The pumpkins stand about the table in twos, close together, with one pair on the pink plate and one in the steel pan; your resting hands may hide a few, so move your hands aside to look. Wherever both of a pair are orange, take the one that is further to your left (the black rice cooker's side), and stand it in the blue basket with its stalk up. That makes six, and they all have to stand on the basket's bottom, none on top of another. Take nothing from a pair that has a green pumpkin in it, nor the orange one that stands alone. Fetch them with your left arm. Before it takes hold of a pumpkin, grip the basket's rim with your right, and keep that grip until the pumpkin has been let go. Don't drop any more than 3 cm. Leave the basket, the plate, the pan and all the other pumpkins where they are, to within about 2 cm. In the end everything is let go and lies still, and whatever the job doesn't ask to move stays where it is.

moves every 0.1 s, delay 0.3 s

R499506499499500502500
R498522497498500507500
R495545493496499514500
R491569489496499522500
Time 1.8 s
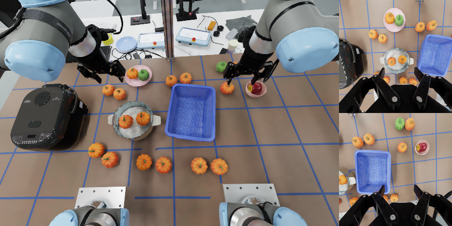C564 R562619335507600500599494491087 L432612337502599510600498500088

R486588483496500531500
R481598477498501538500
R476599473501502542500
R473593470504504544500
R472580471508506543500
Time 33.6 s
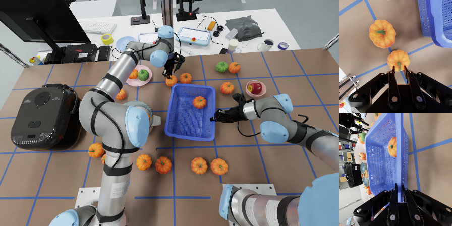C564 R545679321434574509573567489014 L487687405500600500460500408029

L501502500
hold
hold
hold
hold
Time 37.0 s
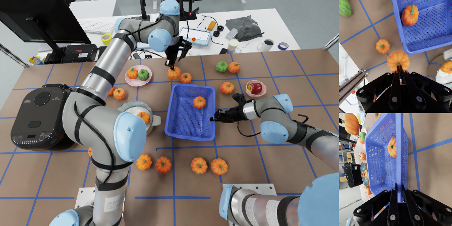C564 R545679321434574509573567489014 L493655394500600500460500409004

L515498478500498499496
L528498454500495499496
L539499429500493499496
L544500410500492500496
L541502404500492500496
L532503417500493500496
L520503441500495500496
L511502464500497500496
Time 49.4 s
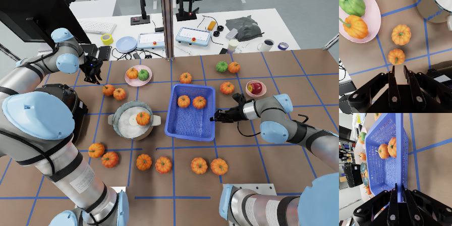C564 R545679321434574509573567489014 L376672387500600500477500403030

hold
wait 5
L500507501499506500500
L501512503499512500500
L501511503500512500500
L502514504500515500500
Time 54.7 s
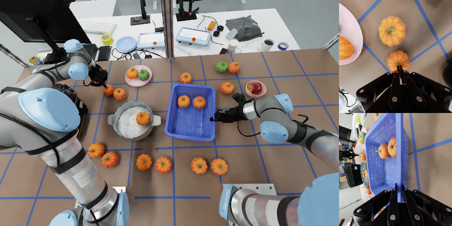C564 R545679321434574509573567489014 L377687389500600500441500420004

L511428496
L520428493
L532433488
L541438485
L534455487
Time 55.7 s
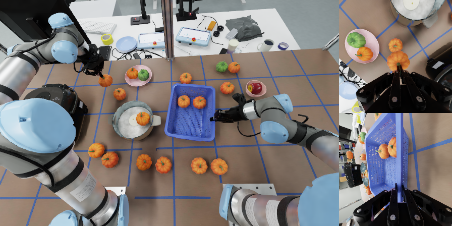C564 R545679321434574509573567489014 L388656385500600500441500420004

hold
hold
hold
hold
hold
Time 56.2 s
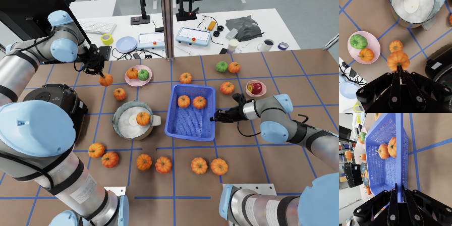C564 R545679321434574509573567489014 L389655385500600500441500420004

hold
L501501500
L508501501500498500496
L519501501500496500496
L533501502500493500496
L549502501500491500496
L563502501499488500496
L576502499499486500496
L588502496499484500496
L598502493499482500496
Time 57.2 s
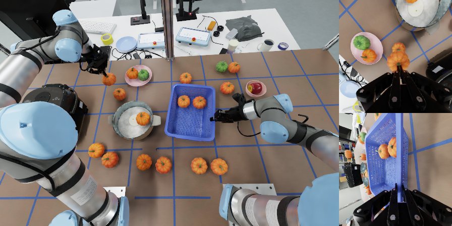C564 R545679321434574509573567489014 L397654386500600500446500416004

L608502488499480500496
L615502483500478500497
L621502478500477500496
L626502471500476500497
L628502465500475500497
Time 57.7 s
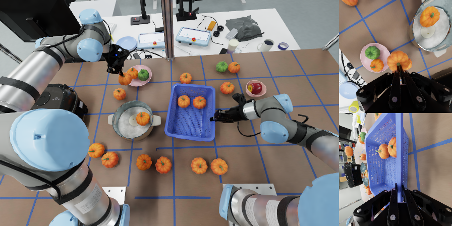C564 R545679321434574509573567489014 L425655384500600500462500408004

L598502470499481500497
L598502466499481500497
L599501461499480500497
L607501453499478500497
L612501445500477500497
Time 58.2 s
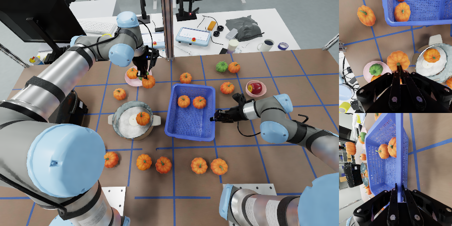C564 R545679321434574509573567489014 L460655376500600500485500401004

L612501439500476500497
L608501436500477500497
L602501434500478500497
L594502434500479500497
L585502436500480500497
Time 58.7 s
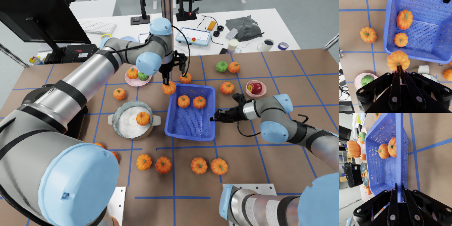C564 R545679321434574509573567489014 L492654362500600500508500400004

L575501440500482500497
L564501445500484500497
L553501452499487500497
L542501461499490500497
L530501471499493500497
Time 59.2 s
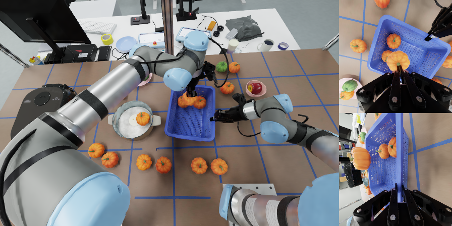C564 R545679321434574509573567489014 L518655343500600500529500404004

L519501481499495500497
L511501488
L506502493
L503502496
L502502497
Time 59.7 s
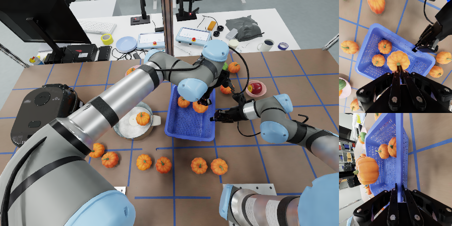C564 R545679321434574509573567489014 L528654334500600500537500407004

L502502497
L501502498
L501501498
hold
hold
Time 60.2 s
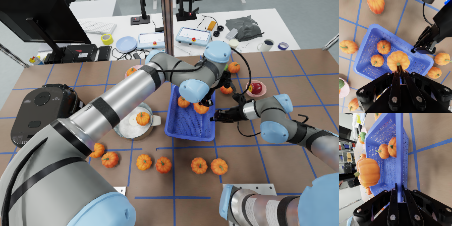C564 R545679321434574509573567489014 L529655333500600500538500407004

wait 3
L500506501
L500512501
L500518501
L500522501
L500518501
L500519501
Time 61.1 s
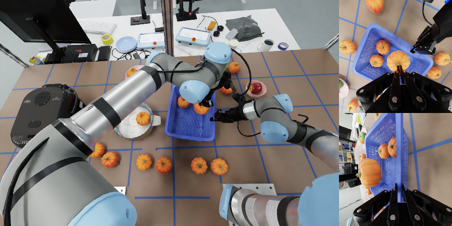C564 R545679321434574509573567489014 L529656333500600499538499407004

L499520501
L499522501
L499524501
L499519501
L499520501
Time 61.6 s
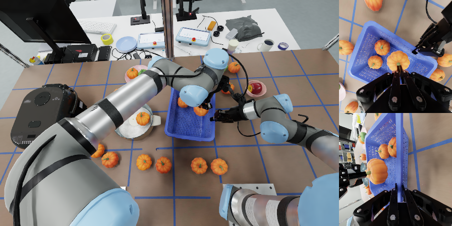C564 R545679321434574509573567489014 L529662333500600499538499407004

L499520501
L499522501
L499524501
L499520501
L499519500
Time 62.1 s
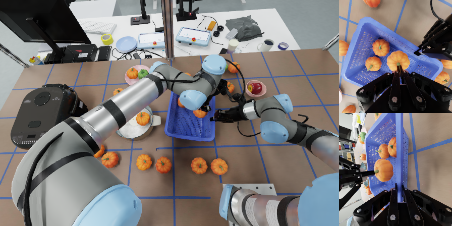C564 R545679321434574509573567489014 L529668333500600499538499407004

L499518500
L499518500
L499517501
L499516501
L499515501
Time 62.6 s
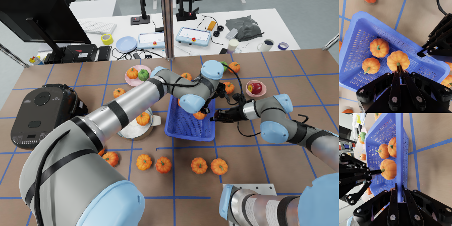C564 R545679321434574509573567489014 L529674333500600499538499407004

L499513501
L499512501
L499511501
L499510500
L499509500
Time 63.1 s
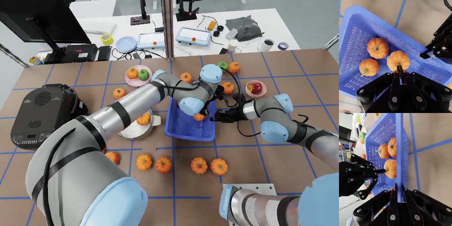C564 R545679321434574509573567489014 L529679333500600499538499407004

L499509500
L499508501
L500507501
L500507501
L499506501
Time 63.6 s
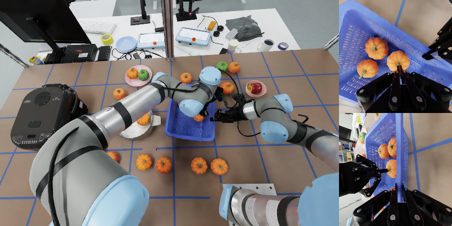C564 R545679321434574509573567489014 L529681333500600499538499407004

L499506500
L499505500
L499505500
L499505501
L499505501
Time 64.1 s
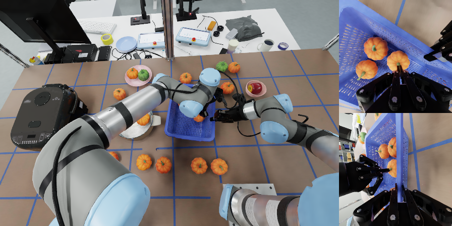C564 R545679321434574509573567489014 L529683333500600499538499407004

L499505501
L499505501
L499505500
L499505500
L499504500
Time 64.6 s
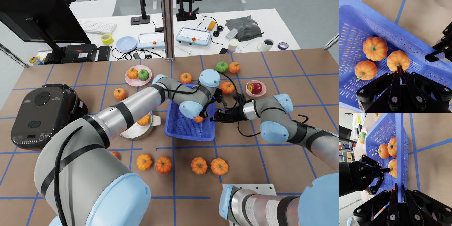C564 R545679321434574509573567489014 L529684333500600499538499407004

L499503501
L500502501
L500502501
hold
hold
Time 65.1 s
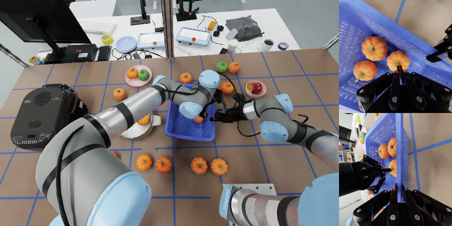C564 R545679321434574509573567489014 L529685333500600499538499407004

hold
hold
hold
L500499500500500500526
L500499500500500500526
L500499500500500500526
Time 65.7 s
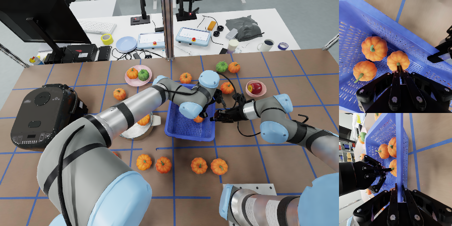C564 R545679321434574509573567489014 L529686333500600499538499407004

L500499500500500500526
L498481499500500500513
L497463499
L488448496
L480439493
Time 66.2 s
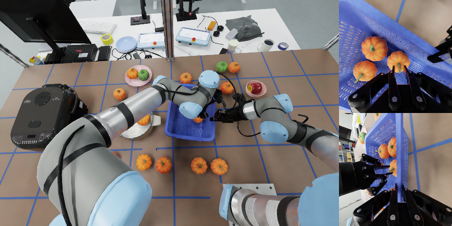C564 R545679321434574509573567489014 L529686333500600499538499407030

L468440489
L458443486
L465459487
L474472490
L485484494
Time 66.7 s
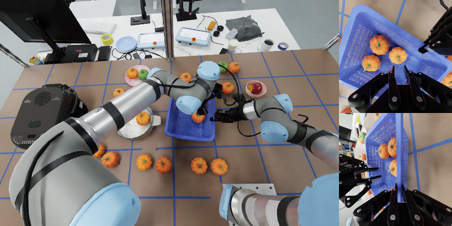C564 R545679321434574509573567489014 L524670332500600499538499407030

L492492496
L496496498
L498498499
hold
hold
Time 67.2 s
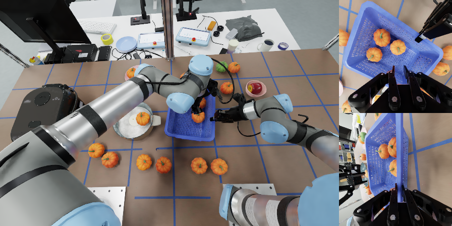C564 R545679321434574509573567489014 L518663329500600500538499407030

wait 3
L495500502
L479498508
L454495515
L424490523
L393487527500501500500
L363486526
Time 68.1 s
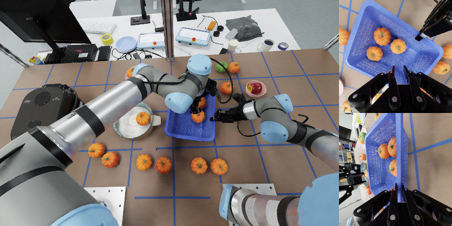C564 R545679321434574509573567489014 L514663330500600499538499407030

L387489519
L369489512
L354491501
L381493498
L365495485
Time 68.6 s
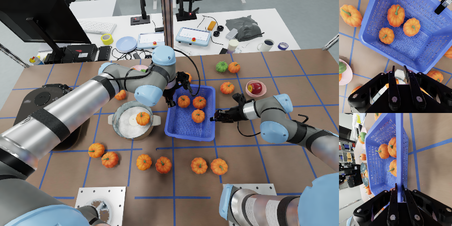C564 R545679321434574509573567489014 L481659337500600499537499407030

L354498470500501500500
L383499472
L373503457
L371508442
L399507450
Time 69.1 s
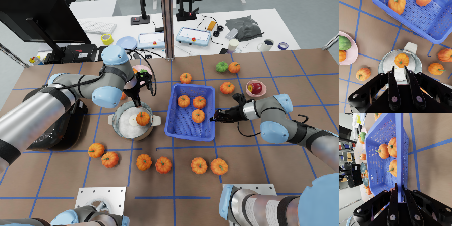C564 R545679321434574509573567489014 L440657334500600499536499407030

L397512437501501500500
L402516426
L404522415
L428519431
L437522428
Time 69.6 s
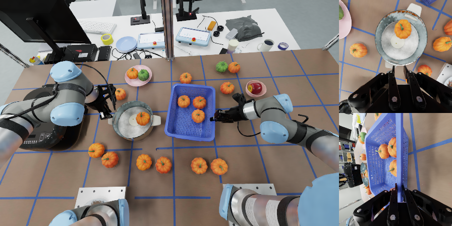C564 R545679321434574509573567489014 L406659318500600499536499407030

L448524429500501500500
L454526429
L462527434
L471524444
L481519459
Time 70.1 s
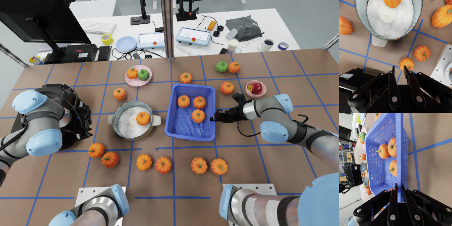C564 R545679321434574509573567489014 L384666295500600500535500406030

L489513474
L494508485
L497504492
L498502496
hold
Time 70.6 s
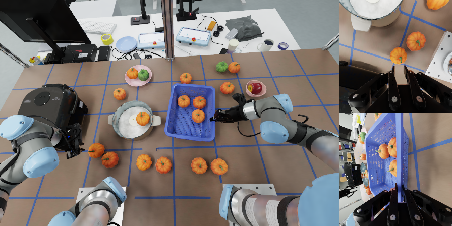C564 R545679321434574509573567489014 L378671282500600500535500406030

hold
hold
hold
hold
L503505501
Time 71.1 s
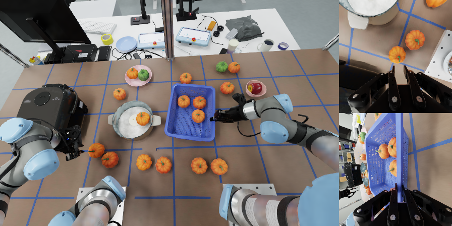C564 R545679321434574509573567489014 L377672281500600500535500406030

L506510500
L506510500
L507513500
L507514500
L506514499
L505515499500501500500
L505514499
L504514500
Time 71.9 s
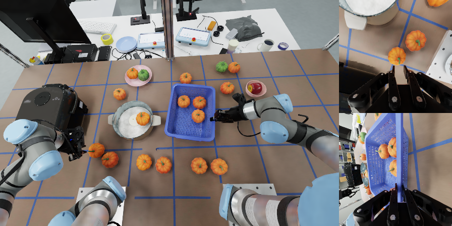C564 R545679321434574509573567489014 L379676281500600500535500406030

L503513500
L503512500
L502511500
L502510500
L501509500
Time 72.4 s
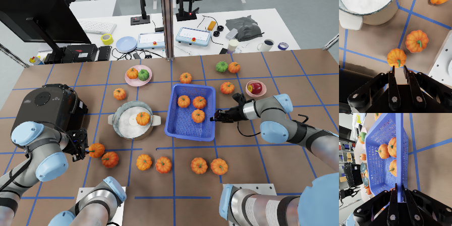C564 R545679321434574509573567489014 L380679280500600500534500406030

L501508500
L501508500
L501506500
L501506500
L501505500
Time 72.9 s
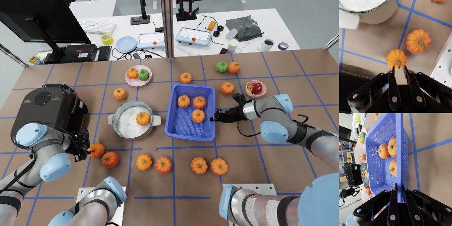C564 R545679321434574509573567489014 L380682280500600500534500406030

L501505500
L501505500
L501505500
L500505500
L500505500
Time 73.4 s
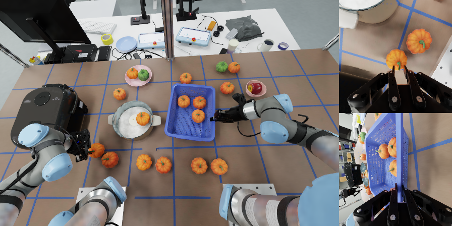C564 R545679321434574509573567489014 L380684280500600500534500406030

L500505500
L500505500
L501504500
L501504500
L501504500
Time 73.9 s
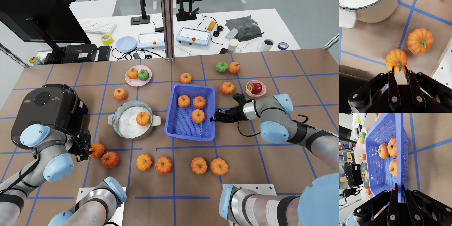C564 R545679321434574509573567489014 L380685281500600500534500406030

L501503500
L501502500
L500502500
hold
hold
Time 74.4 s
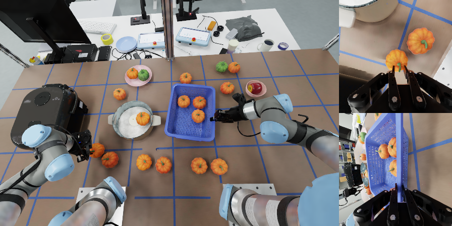C564 R545679321434574509573567489014 L380686281500600500534500406030

hold
hold
hold
hold
L500499500500500500471
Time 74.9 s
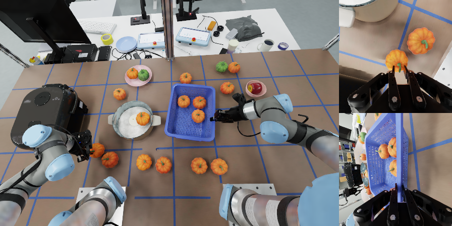C564 R545679321434574509573567489014 L380687281500600500534500406030

L500499500500500500471
L500499500500500500471
hold
L500499500500500500485
L500499500500500500495
L500480500
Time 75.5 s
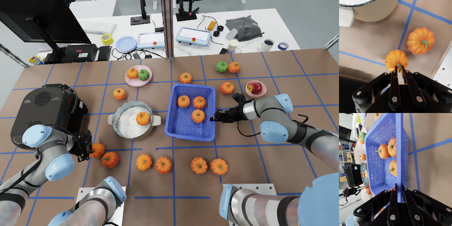C564 R545679321434574509573567489014 L380687280500600500534500406006

L500460500
L507444503
L514433506
L526431510
L535433514
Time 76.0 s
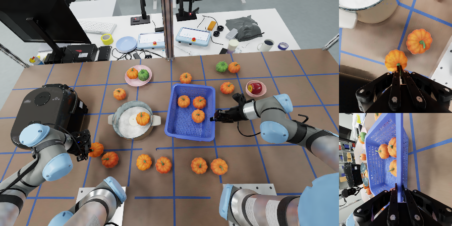C564 R545679321434574509573567489014 L380681281500600500534500406004

L545437517
L551442520
L541457516
L529472511
L517484506
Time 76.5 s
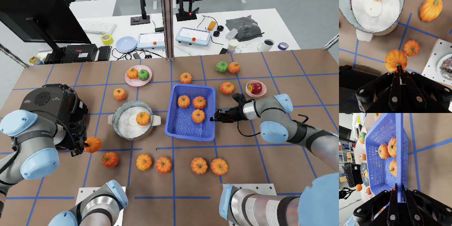C564 R545679321434574509573567489014 L389661285500600500534500406004

L508493503
L504497501
hold
hold
hold
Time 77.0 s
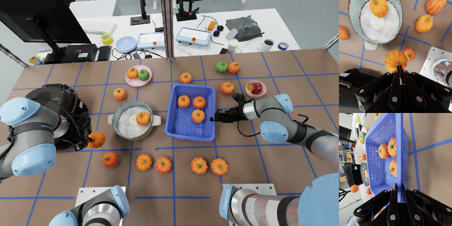C564 R545679321434574509573567489014 L397654287500600500534500406004

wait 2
L500500501
L501498505500499500497
L504496510500497500497
L509492517500495500497
L514489525500492500497
L519486532500490500497
L526483539500487500497
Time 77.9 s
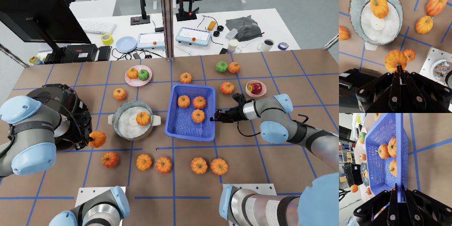C564 R545679321434574509573567489014 L397653289500600499535499406004

L532482545500485501497
L540482551500483501497
L548483555500482501497
L557484558500481500497
L567486560500479500497
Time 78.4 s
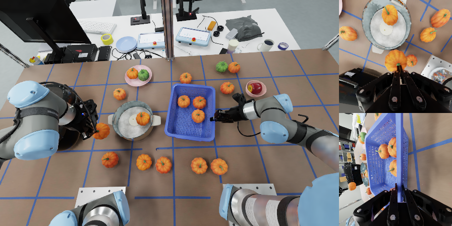C564 R545679321434574509573567489014 L404649300500600499547499412004

L576489560501478500497
L585492559501478500497
L594495556501477500497
L602499552500477500497
L608503546500477500497
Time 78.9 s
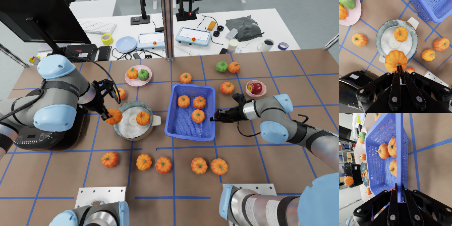C564 R545679321434574509573567489014 L423645317500600499564499423004

L613507539500478500497
L616510532500478500497
L617513524500479500497
L616515517500480500497
L612517509500481500497
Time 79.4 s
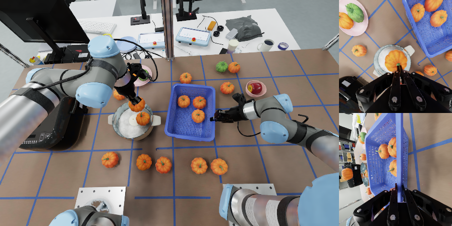C564 R545679321434574509573567489014 L454645332500600499581500441004

L606517503501482500497
L598518498501484500497
L587517495501486500497
L575515493500488500497
L560512493500491500497
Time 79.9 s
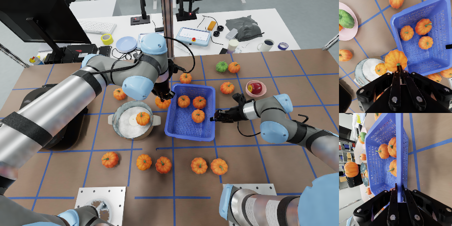C564 R545679321434574509573567489014 L484649336500600499590500457004

L543509494500493500497
L527506495500496500497
L516503497
L508502498
L504501499
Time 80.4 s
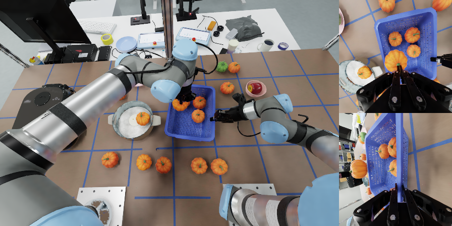C564 R545679321434574509573567489014 L506654335500600500595500468004

L502500499
hold
hold
hold
hold
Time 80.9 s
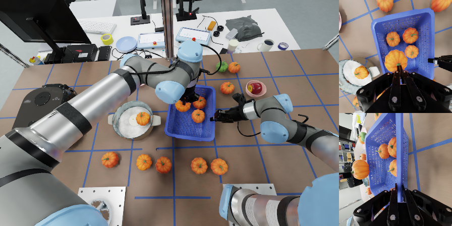C564 R545679321434574509573567489014 L508654334500600500595500469004

hold
L500506501
L500512501
L500518501
L500523500
L499520500
L499520500
L499521499
L499523499
L499525499
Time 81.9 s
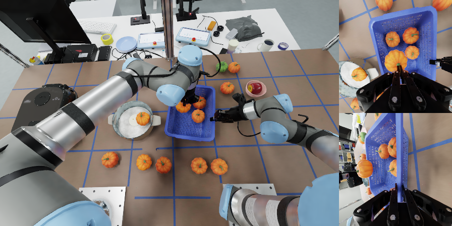C564 R545679321434574509573567489014 L509659334500600500595500469004

L499521499
L499521500
L499522500
L499523500
L499525499
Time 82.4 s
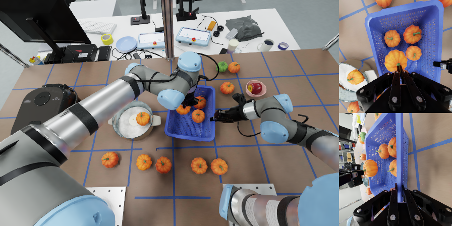C564 R545679321434574509573567489014 L509665334500600500595500469004

L499520499
L499520499
L499519499
L499519499
L498519499
